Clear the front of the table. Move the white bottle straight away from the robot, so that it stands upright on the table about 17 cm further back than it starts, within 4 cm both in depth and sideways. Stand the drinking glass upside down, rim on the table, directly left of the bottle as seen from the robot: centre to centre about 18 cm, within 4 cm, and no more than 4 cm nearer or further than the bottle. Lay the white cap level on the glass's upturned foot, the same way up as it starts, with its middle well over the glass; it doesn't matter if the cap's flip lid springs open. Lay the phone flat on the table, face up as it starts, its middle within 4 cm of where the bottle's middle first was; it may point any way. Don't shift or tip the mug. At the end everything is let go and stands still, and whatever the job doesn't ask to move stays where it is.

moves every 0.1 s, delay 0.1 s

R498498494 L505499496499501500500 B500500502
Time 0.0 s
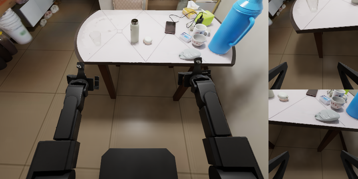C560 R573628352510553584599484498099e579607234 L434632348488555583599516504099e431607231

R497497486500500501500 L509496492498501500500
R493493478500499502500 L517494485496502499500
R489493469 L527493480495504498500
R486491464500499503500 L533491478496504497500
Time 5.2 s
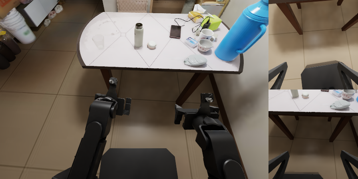C559 R553615303500558582600500500099e570602189 L479629314509583555599500483099e445611218

B521499505
B521499505
B521499506
B521499506
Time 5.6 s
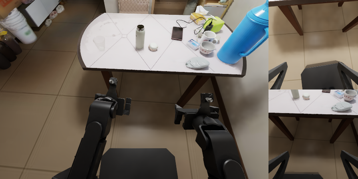C560 R553614297499558582600500501099e570601183 L478627307509583555599500484099e444610211

B521499506
B521499505
B521500505
B520500505
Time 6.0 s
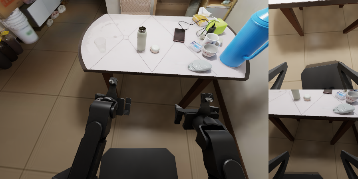C559 R555613298500558582600500501099e572600184 L481626309509583555599500484099e447609212

B520500505
B520500506
B520500505
B521500506
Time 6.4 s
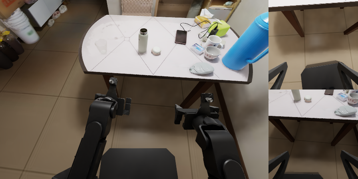C559 R555616299499558582600500501099e573603185 L481630310509583555599500484099e447612214

B521500506
B521501505
B521501505
B521501505
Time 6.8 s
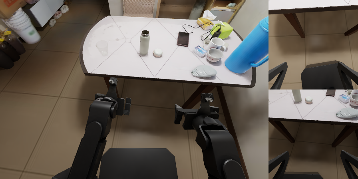C560 R552614293499558582600500501099e569601179 L477627304509583555599500484099e444610207

B521501505
B521500506
B521500506
B521500506
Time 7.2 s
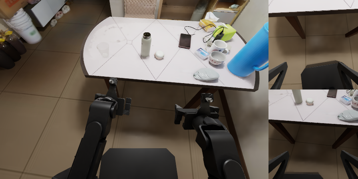C560 R555613300499558582600500501099e573600186 L480626310509583555599500484099e447609214

B521501505
B521501505
B521501505
B520501505
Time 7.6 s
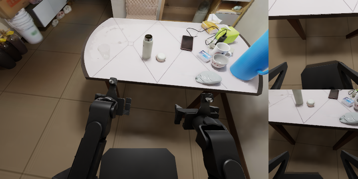C560 R555612299499558582600500502099e574599185 L481626309508583555599500485099e448608213

B520501506
B520501505
B521500505
B521500505
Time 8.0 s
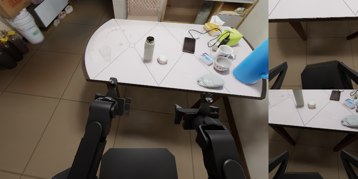C559 R550612301500558582600500501099e567599187 L476625312509583555599500483099e442608216

B521500506
B521500506
B521501506
B521501505
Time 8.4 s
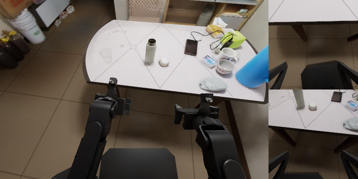C560 R554613300499558582600500502099e572600186 L479626310509583555599500485099e446609214

B521501505
B521501505
B521501505
B521500505
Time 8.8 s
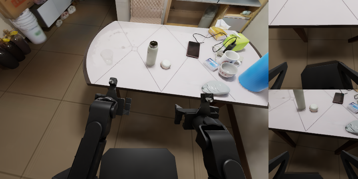C559 R556613298499558582600500502099e574600184 L481627308509583555599500485099e449609212

B521500505
B520500506
B520500506
B520501506
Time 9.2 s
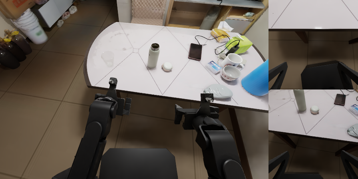C560 R553615296501558582600500499099e568602182 L478629308510583555598500482099e443611213

B521501505
B521501505
B521501505
B521500505
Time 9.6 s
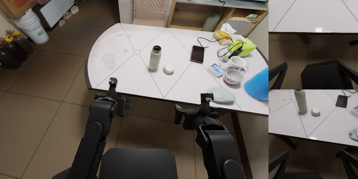C559 R552616300500558582600500500099e569603186 L477629311509583555599500483099e443612215

B521500506
B521500506
B521501506
B521501505
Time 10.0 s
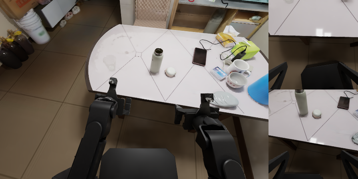C559 R556615298501558582600500499099e571602184 L482629310510583555598500482099e446611215

B521501505
B521501505
B521500505
B521500506
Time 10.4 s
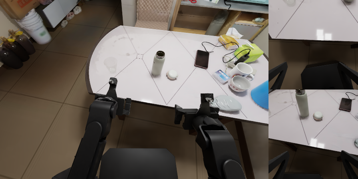C560 R552612295500558582600500500099e569599181 L478626306510583555599500483099e443608210

B521500506
B521500505
B521501505
B521501505
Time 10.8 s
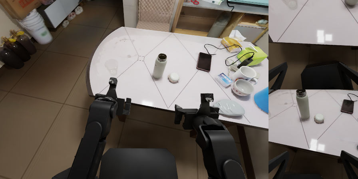C560 R555611297499558582600500501099e573598183 L480624307509583555599500484099e447607211

B521501505
B521501506
B521500506
B521500505
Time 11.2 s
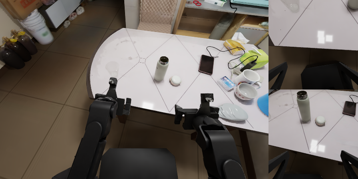C560 R554614296500558582600500500099e571601182 L480627307509583555599500483099e445610211

B521500505
B521500505
B520501505
B520501506
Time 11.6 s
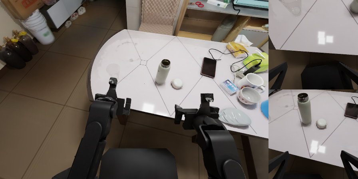C560 R554614297499558582600500501099e572602183 L479628308509583555599500484099e446611211

B520501506
B521500506
B521500505
B521500505
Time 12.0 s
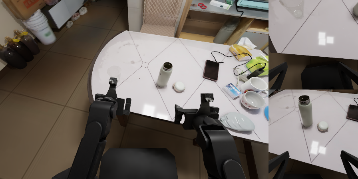C560 R552613298500558582600500501099e569600184 L477627309509583555599500484099e443609213

B521500505
B521500505
B521501505
B521501505
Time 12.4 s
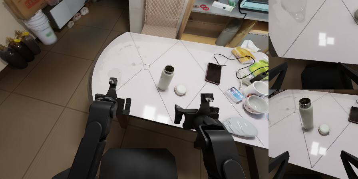C559 R553613298500558582600500500099e569600184 L478627309509583555599500483099e444609213

B521501506
B521500506
B521500506
B521500505
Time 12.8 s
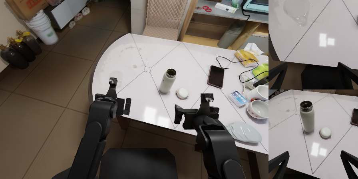C560 R554616300499558582600500501099e571603186 L479629311509583555599500484099e446612214

B521500505
B521501505
B521501505
B521501506
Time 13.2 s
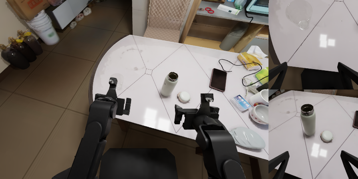C559 R554613295500558582600500501099e570600181 L479626306509583555599500483099e445609210

B521500506
B521500506
B521500505
B521500505
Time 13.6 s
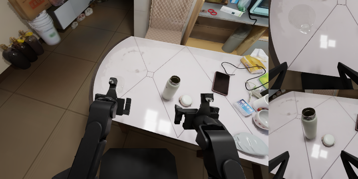C559 R555613298500558582600500501099e572600184 L480626309509583555599500484099e446609213

B521500505
B521500505
B521500505
B521501506
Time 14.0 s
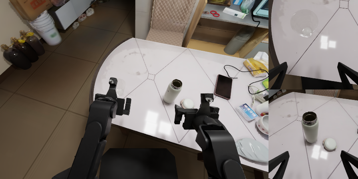C559 R553613294499558582600500502099e571600181 L478627305509583555599500485099e445609208

B521501506
B521501506
B521500505
B516500503
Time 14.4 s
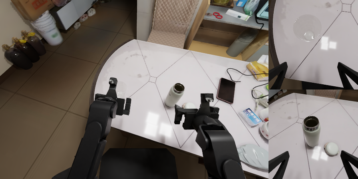C559 R552612302500558582600500501099e569599188 L477626313509583555599500484099e443608216

B511500502
B506501501
hold
hold
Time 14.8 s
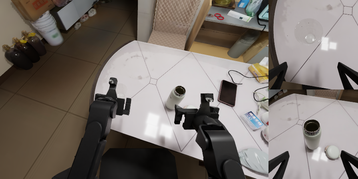C559 R555608299499558582600500501099e572595185 L480621310509583555599500484099e446604213

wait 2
R500504503501499501500 L499504505498500500500
R499509505502499501500 L499509509496500501500
R499516507502499501500 L498517516493499501500
R499523508502500500500 L497522522492499501500
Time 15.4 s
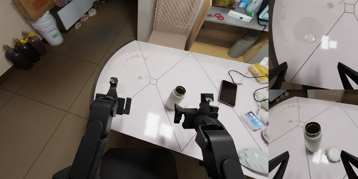C559 R554608300498554584600500502099e573595185 L480623311508585552599500484099e447604216

R498526512502500500500 L497526527491498501500
R498528515502499501500 L499527529491498501500
R496529521503499501500 L502521528494499500500e500498535
R496530522502499501500 L503516524496499500500e497497529
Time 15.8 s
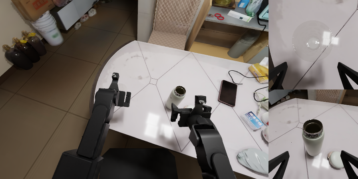C559 R554615304498550587600500503099e573595187 L478631319506589545599501485099e447604226

R497523515 L502510513
R496517514 L500507509
R496514515500500501500 L500505508
R496512516 L501503510
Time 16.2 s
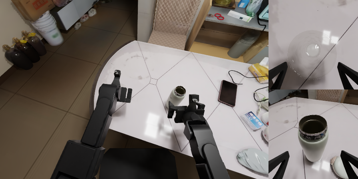C559 R554623310497548588600499503099e573598193 L480635325506591542599500486099e447604233

R497510514 L501502511
R496509511 L502503509e495497512
R496507511 L502504508e494497511
R495506509 L500503507
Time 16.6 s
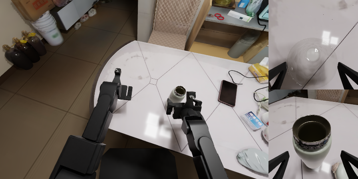C559 R554627316498548588600499503099e573600198 L480636329506591542599499486099e447603237

R495504506 L498502504
R495505505 L500502505
R495504507 L500502507
R494504509 L501502509
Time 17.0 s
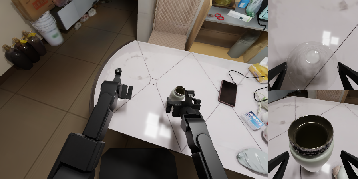C559 R554628318498548588600498503099e573600201 L480636331506591541599500486099e446603239

R494503508e502502509 L501502508
R494502505e502501506 L502502505
R495502502 L502501502e496498505
R500502501 L501501501e495498504
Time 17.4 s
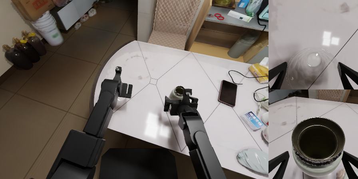C559 R552629320497548588600500504099e572601203 L480637332506591541599500487099e446603241

L500500502
L497500503
L499500502
hold
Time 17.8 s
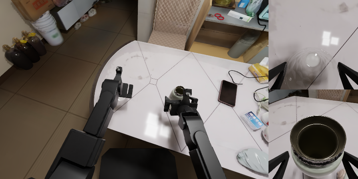C559 R552629320496548588600500504099e573601203 L481637332506591541599500486099e446603242

hold
hold
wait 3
R500499500501500500460 L500499501500500500463
R500499500501500500460 L500499501500500500463
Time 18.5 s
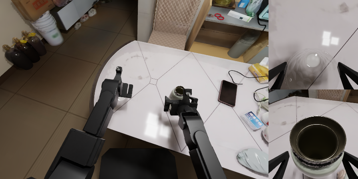C559 R552629320496548588600500504099e573601203 L481637333506591541599500486099e445602242

R500500500500500500463 L500499500500500500476
R499500499500500500483 L500500500500500500480
R499500500500500500483 L500500500500500500480
R499500499500500500483 L500499500500500500480
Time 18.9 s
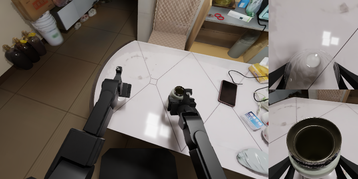C559 R552629321497547588600500504066e573601203 L481637333506591541599500486083e445602242

R499497500 L500496500500500497490
R500494501 L500494500500500495490
R500491502 L499489500500499492490
R501489503 L498485500500498489490
R503488507 L497480501501498487490
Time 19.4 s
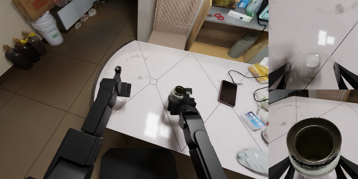C559 R552629321497549587600500504066e573601204 L482636333514591539599491486083e444602242

R504485513 L498479501501498484490
R507483519 L498480501501497483490
R508483523503500500490 L498482500500497482490e493500494
R510488525 L500484498500497482490e493500493
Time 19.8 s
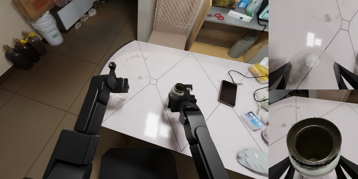C559 R552627324496550587600501504066e574602207 L483629333535585538594467488083e443602241

R513492527 L498486499500497484490
R515494530 L499486499500497482490
R516494532 L501487499500497482490
R517494534 L501490498499497482490
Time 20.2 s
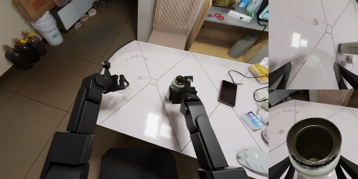C559 R554626334495549587600501506066e575603217 L484624333555575538583444491083e442602239

R517493534 L504492497498497481490e500501492
R517494533 L506495497498498481490e500501493
R516494530 L503497496498498483490
R515495528 L499498497497497482490
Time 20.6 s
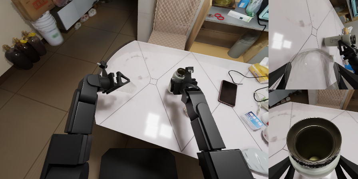C559 R558625346495549587600501506066e577603228 L487619333572557539564424492083e442603237

R515495527 L501497497497497482490
R514496524 L506496498498497481490e504501493
R513496521 L508496497498498481490e503501493
R510497512 L502503495498499491490
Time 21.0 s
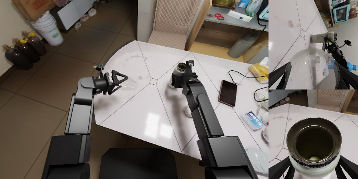C559 R561626354495549587600500506066e579602236 L488616334584537540542409495083e443603236

R509497510 L502502496497498489490
R509497511 L502497497498498484490
R508495511 L504499498499498488490e501500496
R508495509 L505500497498498489490e500500496
